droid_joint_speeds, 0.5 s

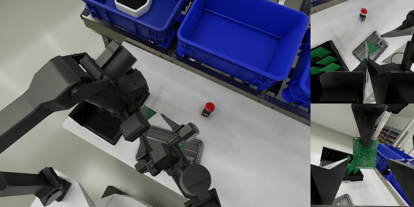R joints 49 86 40 41 -8 -27, 281 64 240, 55 83 -9, 77 -46 44, 78. L joints -23 89 94 -73 16 8, 294 116 263, 23 -40 -89, -59 -78 20, 1. Camera 142 -1 770, 35 15 -92, 42 -91 1

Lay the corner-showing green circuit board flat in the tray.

[0.03, 0.13, 0.09, 0.04, 0.02, 0.02, 0.17, 0.00, 0.00, 0.00, 0.00, 0.00, 0.00, 1.00]
